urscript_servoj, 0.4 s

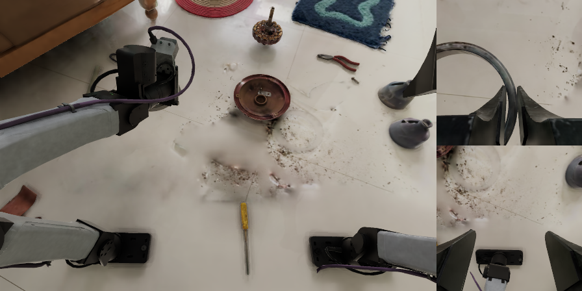R joints -11 86 110 -87 -6 -10, 276 -353 306, 47 1 -88, 1 -100 -1, 87. L joints -20 93 54 7 -4 -2, 427 162 121, 82 -23 -52, -27 -96 -1, 13. Camera 42 23 580, 40 2 -91, 2 -100 -1
servoj([-0.1988, 1.4928, 1.9141, -1.5135, -0.1052, -0.1792]) # right
rq_move(0) # right
servoj([-0.3568, 1.6184, 0.9506, 0.1214, -0.0724, -0.0358]) # left
rq_move(216) # left

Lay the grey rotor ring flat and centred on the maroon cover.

servoj([-0.6345, 1.7734, 1.2403, 0.1081, -0.0776, -0.0404]) # left
rq_move(255) # left
